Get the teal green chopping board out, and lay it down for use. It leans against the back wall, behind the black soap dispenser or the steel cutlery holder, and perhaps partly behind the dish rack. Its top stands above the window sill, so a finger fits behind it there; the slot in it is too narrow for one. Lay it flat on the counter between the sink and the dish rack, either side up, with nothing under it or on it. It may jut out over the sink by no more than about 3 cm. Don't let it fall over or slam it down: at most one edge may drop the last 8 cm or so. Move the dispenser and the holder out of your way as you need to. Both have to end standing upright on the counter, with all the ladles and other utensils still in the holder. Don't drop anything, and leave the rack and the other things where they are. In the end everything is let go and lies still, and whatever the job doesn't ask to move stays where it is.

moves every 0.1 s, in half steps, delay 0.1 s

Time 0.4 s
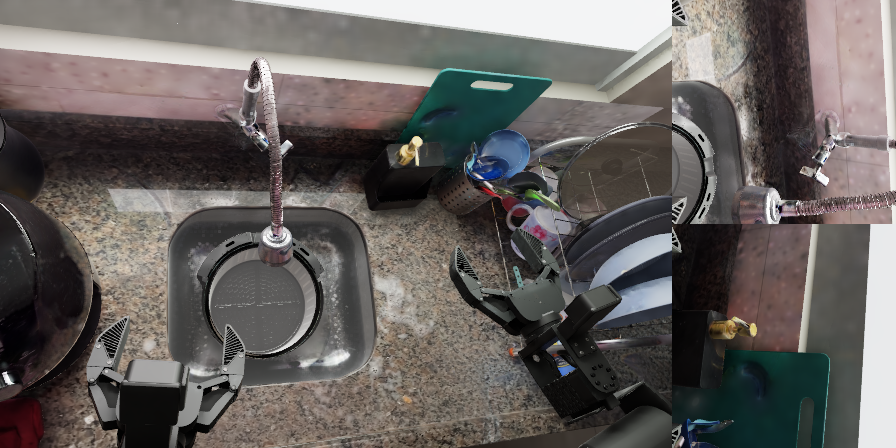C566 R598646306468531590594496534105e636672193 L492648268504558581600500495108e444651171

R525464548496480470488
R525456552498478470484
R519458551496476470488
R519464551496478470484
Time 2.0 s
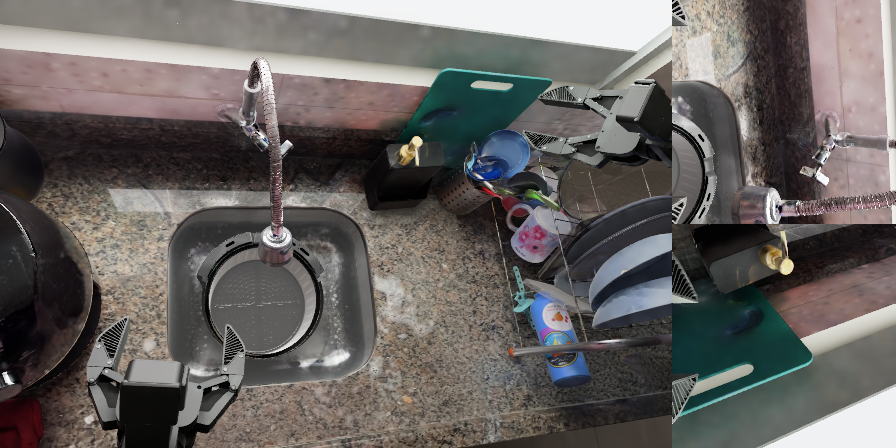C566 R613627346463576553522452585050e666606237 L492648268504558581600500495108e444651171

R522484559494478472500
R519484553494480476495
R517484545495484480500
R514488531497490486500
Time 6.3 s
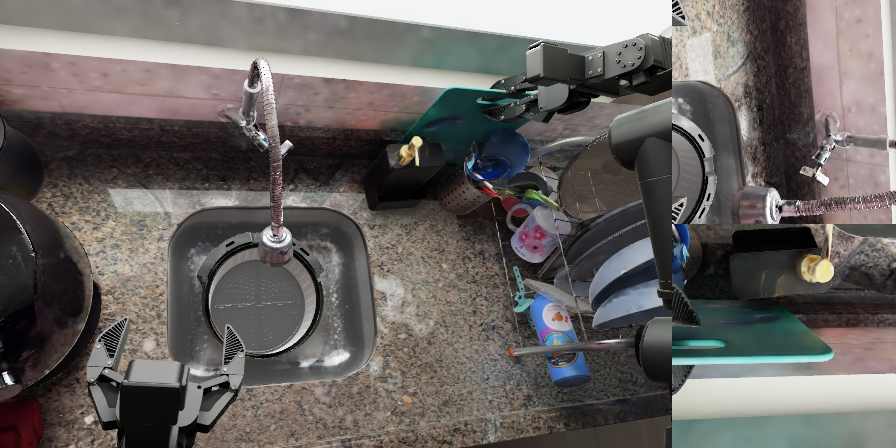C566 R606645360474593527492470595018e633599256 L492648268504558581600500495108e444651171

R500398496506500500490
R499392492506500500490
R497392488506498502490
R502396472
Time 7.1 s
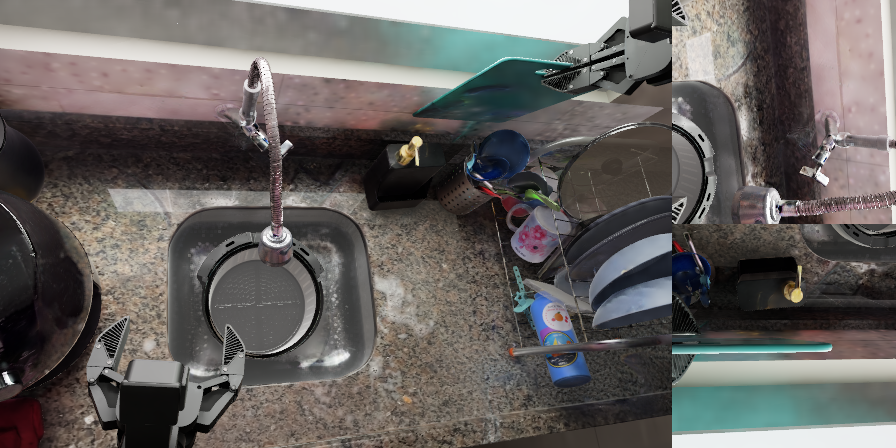C566 R607609348474592529491468594006e641586251 L492648268504558581600500495108e444651171

R506396439520500503495e571466453
R496402434518498503495e561460452
R496406432516500499495
R490426445512500499495
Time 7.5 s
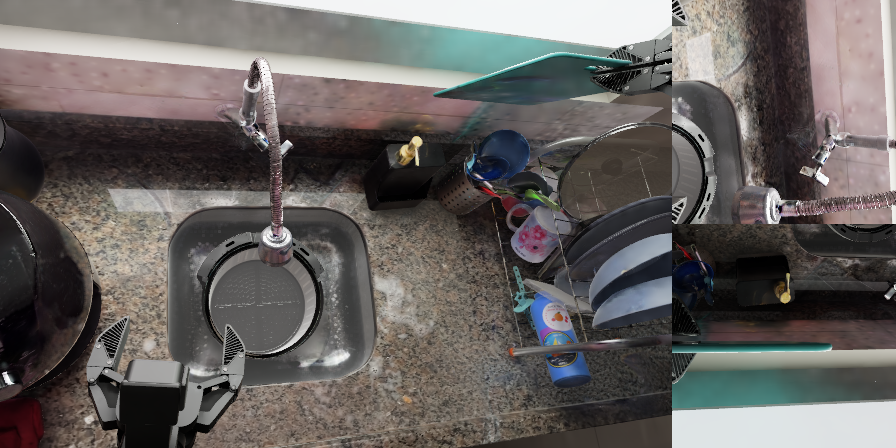C566 R607590336473588539492457590005e653581243 L492648268504558581600500495108e444651171

R491442458510500499495
R497468478
R499484490e509486487
R502494498e505488490
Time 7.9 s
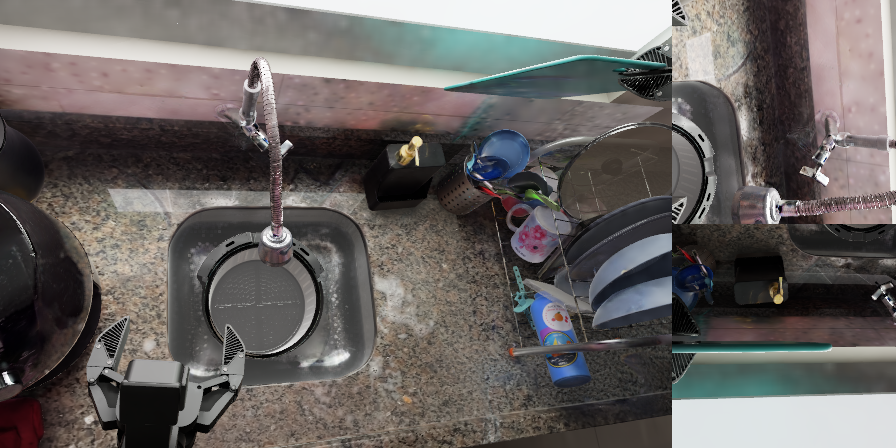C566 R605582329473586543492453588005e657578240 L492648268504558581600500495108e444651171

R504492498
R502494498
R502494498
hold
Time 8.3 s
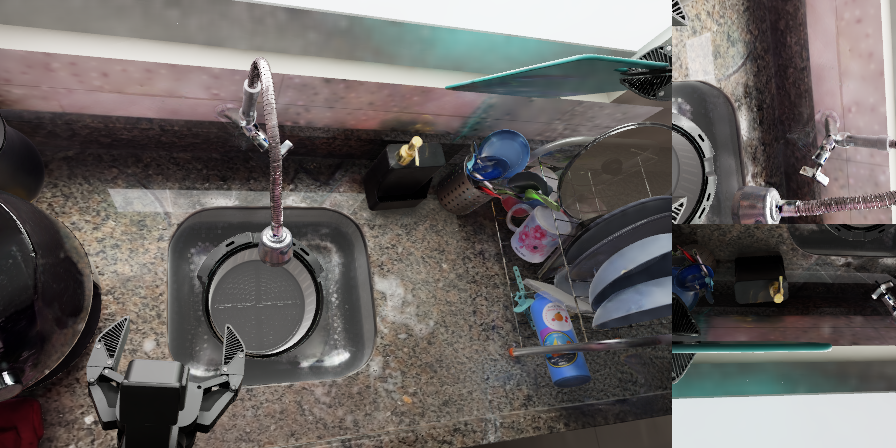C566 R606581329473586544492453588005e657577239 L492648268504558581600500495108e444651171

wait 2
R499498482500498502495
R496498464
R493500430500498504495
R490500400502496506495
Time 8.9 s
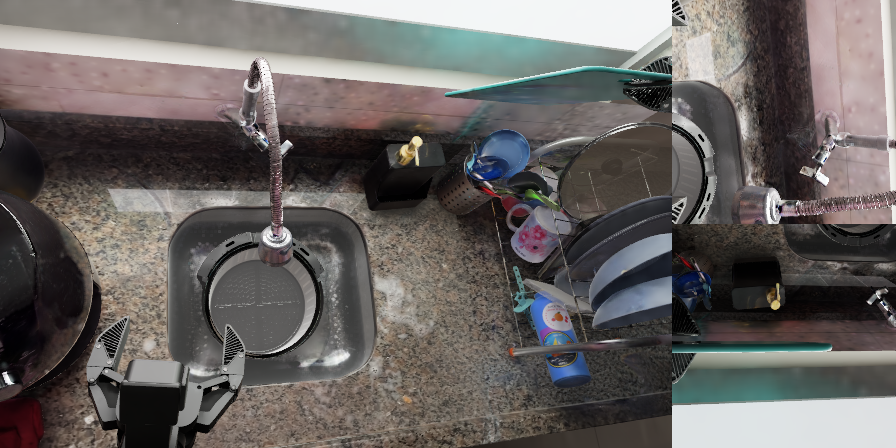C566 R605581323471586543492453588005e661577236 L492648268504558581600500495108e444651171

R489498384502496506495e560500436
R488498381502496506495e554496434
R492496380504496504495
R492496378504496506495
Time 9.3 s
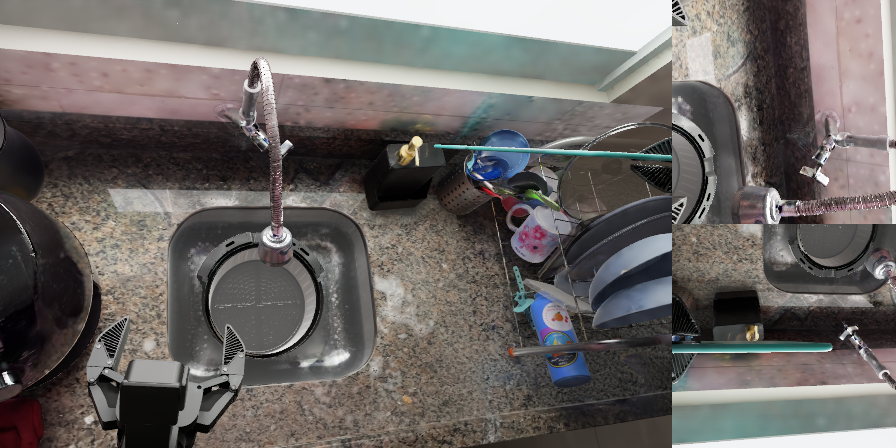C566 R602581300466584542492452588005e671578225 L492648268504558581600500495108e444651171

R490498382504496506495
R491502388504496506495
R497530418506496506495
R503554448508498505495
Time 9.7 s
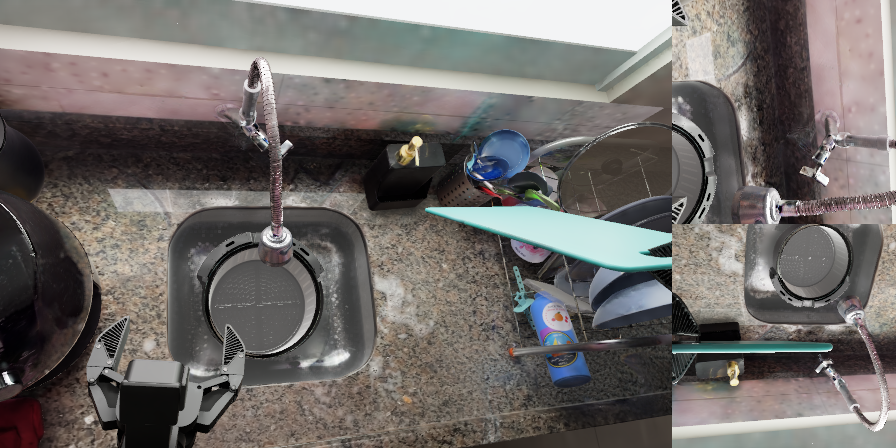C566 R600583276461581543492451587005e679582214 L492648268504558581600500495108e444651171

R511594479508500503495
R512616501510498501495
R516628507506500502495
R516632507504500504495
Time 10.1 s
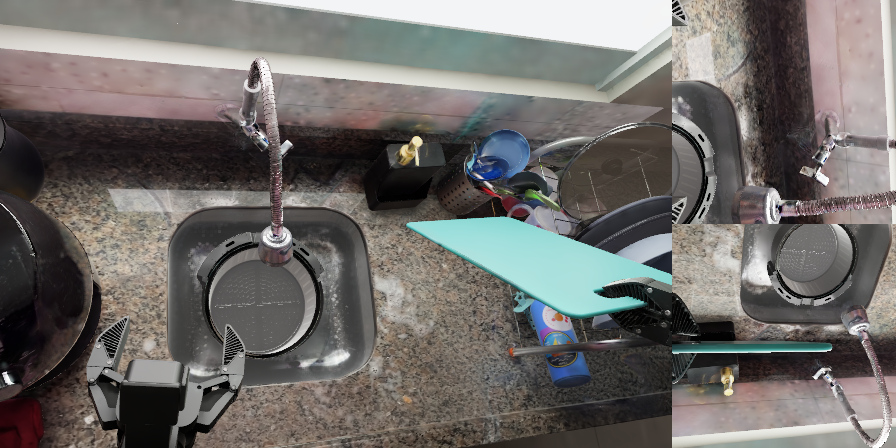C566 R601601273457576549492443581005e686592199 L492648268504558581600500495108e444651171

R516636507504500504495
R518638505504500504495
R514636499504500502495
R512636493504500502495
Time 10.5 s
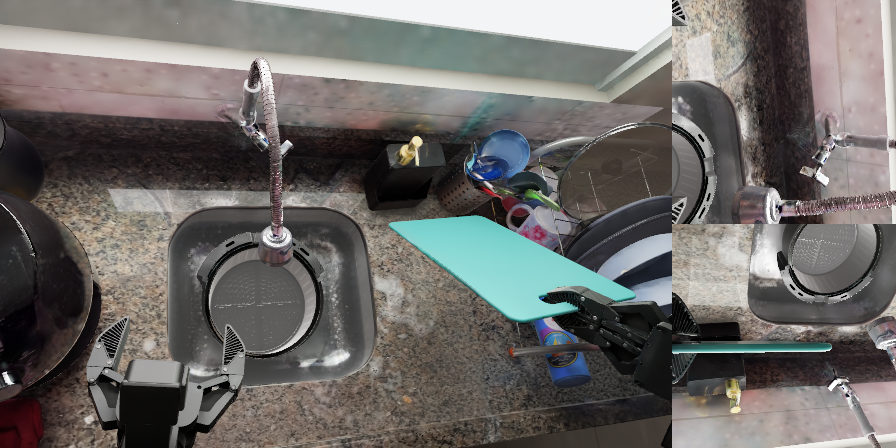C566 R604622275455571555492436577005e689599180 L492648268504558581600500495108e444651171

R507628480510500503495
R506626468512502503495e483466425
R503622458512504501495e485452449
R503622454514504499495
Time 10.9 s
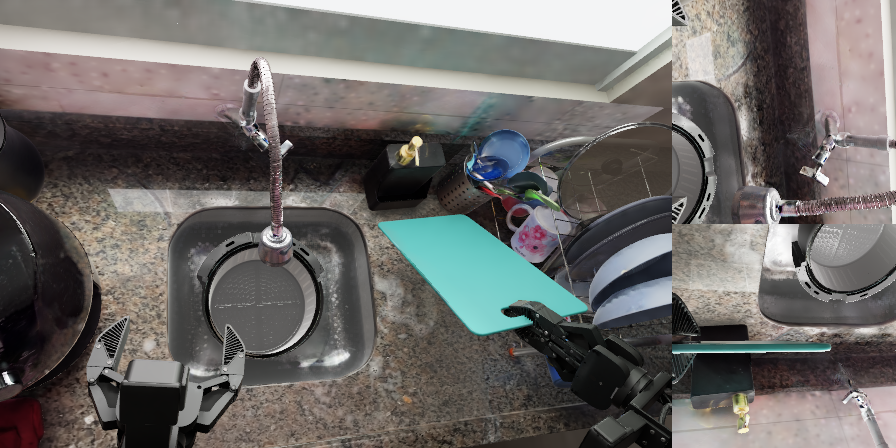C566 R606647274455561566493425566005e687598164 L492648268504558581600500495108e444651171

R499614458512506499495
R498608462510510497495
R492598468512512497506
R486594467510510497500
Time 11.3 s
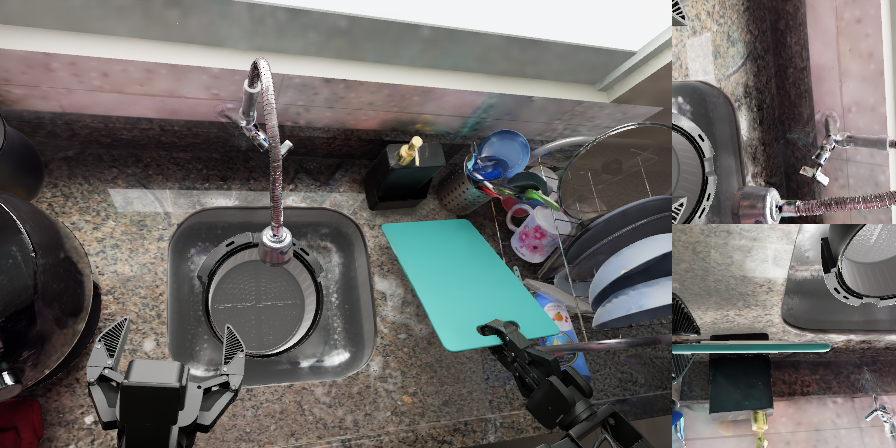C566 R608666270463551578495415553005e687595168 L492648268504558581600500495108e444651171

R486590465504506498514
R488586467502504498505
R492578466498500500514
R494576464494496500510
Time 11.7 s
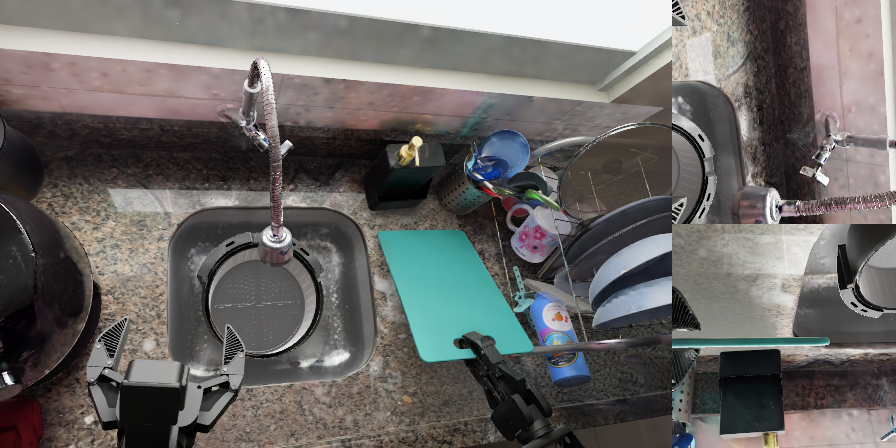C566 R607681266468546583496412547013e689604185 L492648268504558581600500495108e444651171

R500570474490496501516
R499566478486494501512
R501556484488494501514
R501556486488496501509
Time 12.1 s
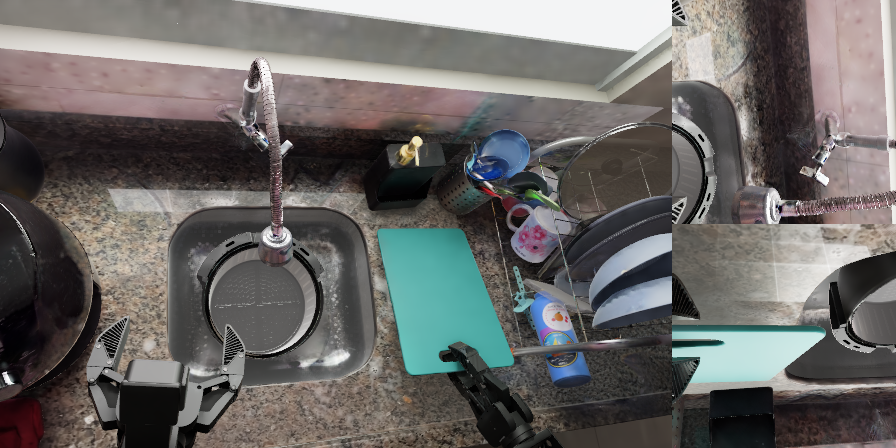C566 R606693262465550579496415552030e689608190 L492648268504558581600500495108e444651171

R501544488490496501508
R497528490492496501500
R499516492
R500508496
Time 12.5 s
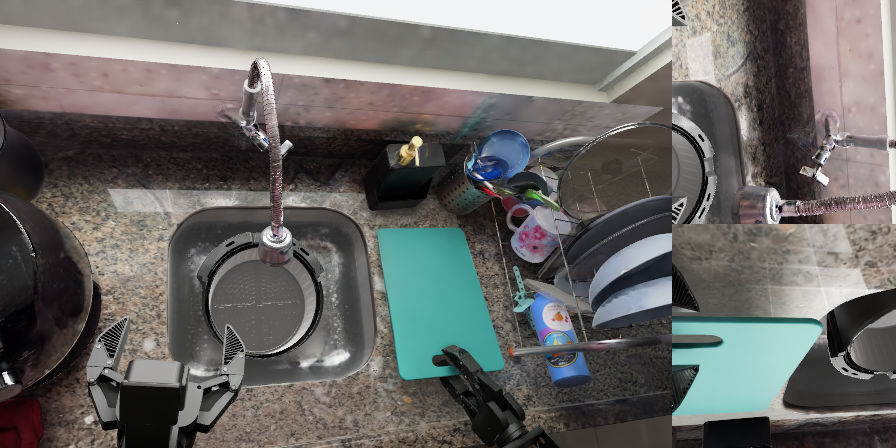C566 R607700261463554575495418557039e688609192 L492648268504558581600500495108e444651171

R498504496
R498504496
R498504496
R498504496
R500504498
hold
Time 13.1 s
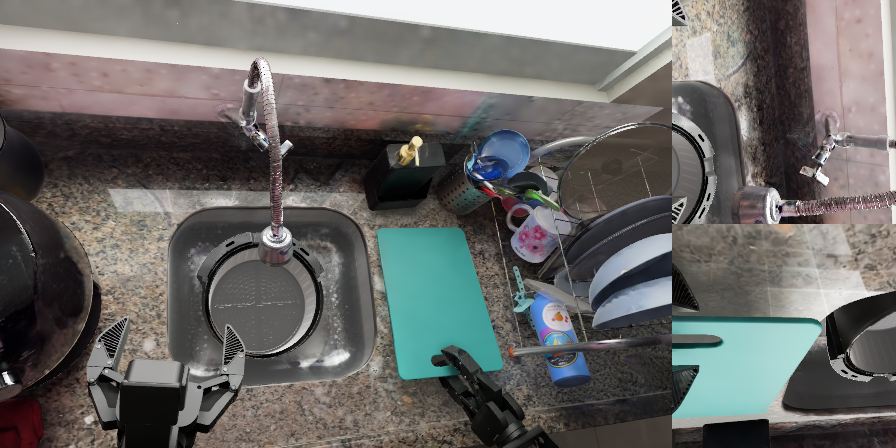C566 R606701260463555575494418557039e688609192 L492648268504558581600500495108e444651171

R500502496492498503500
R501502492484498503500
R512496493482498501510
R507494488480496501510
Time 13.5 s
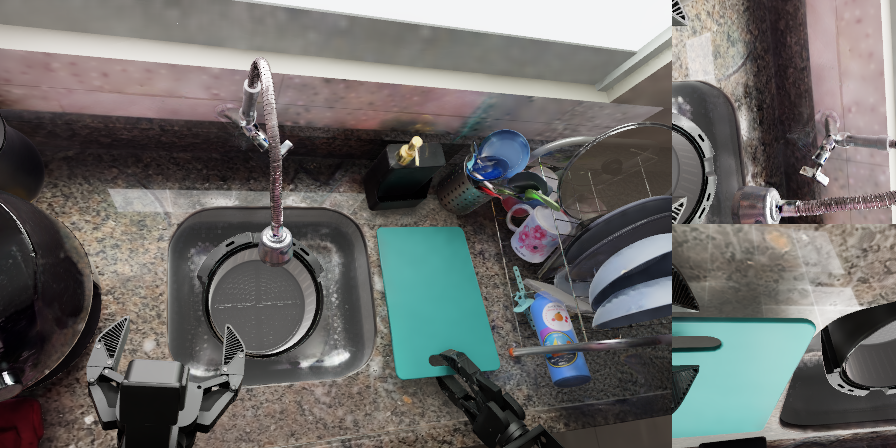C566 R606702258461561569494424564041e689606189 L492648268504558581600500495108e444651171

R513494479488498501507
R512492471
R512490463496502500505
R510486461496502500505
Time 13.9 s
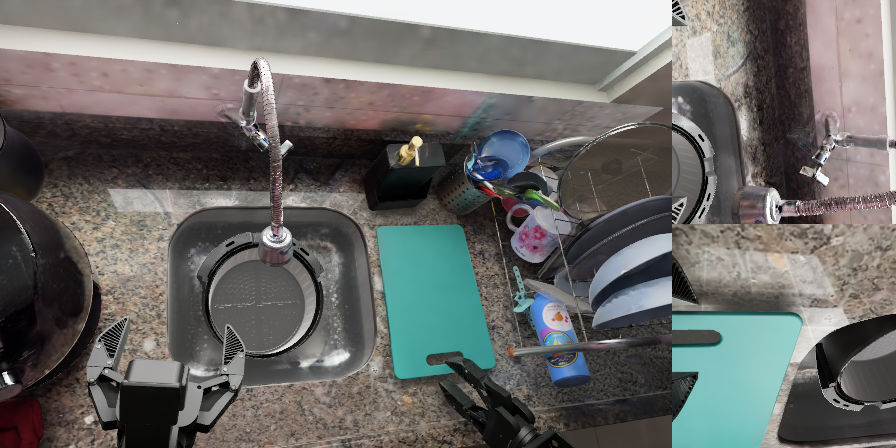C566 R608701254459565564494428569049e689602182 L492648268504558581600500495108e444651171

R509462481498500500521
R506444494500500500519
R505426520506502500538
R502426526508502499530
